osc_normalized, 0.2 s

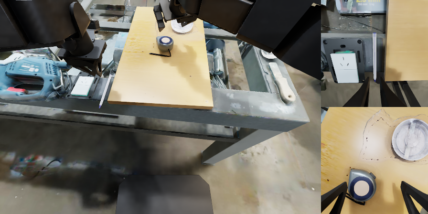R 741 -15 80, 42 15 -90, 34 -94 0, 88. L 522 217 69, 5 -1 -100, -9 -100 0, 16. Base. Camera 218 26 389, 50 0 -87, 0 -100 0

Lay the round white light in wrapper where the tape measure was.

[0.154, -0.155, 0.000, 0.061, -0.157, -0.037, -1.00, 0.000, 0.000, 0.000, 0.000, 0.000, 0.000, 0.66, 0.000, 0.000, 0.000]
